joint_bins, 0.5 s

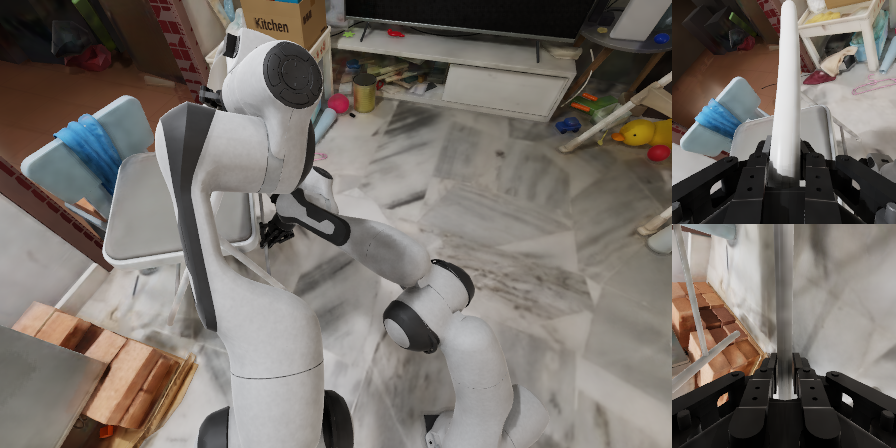R joints 29 39 11 -72 39 117 -40, 542 325 295, -25 63 -73, 17 -71 -68, 13. L joints 45 -24 -37 -80 14 110 -41, 517 273 828, 67 51 -55, 22 -84 -50, 17. Camera -33 60 1193, 58 3 -81, -2 -100 -5

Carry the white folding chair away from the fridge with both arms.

105 53 125 26 162 164 116 0 90 109 139 118 102 130 146 1
